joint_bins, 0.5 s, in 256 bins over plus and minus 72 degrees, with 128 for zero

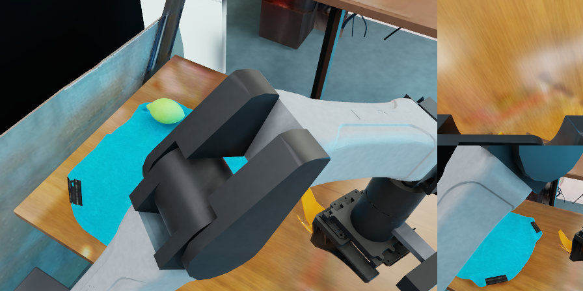R joints -27 134 108 -71 -1 82, 389 -148 41, -10 6 -99, -94 33 12, 43. Camera 52 -203 610, 50 38 -77, 60 -80 0

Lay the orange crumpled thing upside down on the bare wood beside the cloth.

128 129 125 132 128 128 217
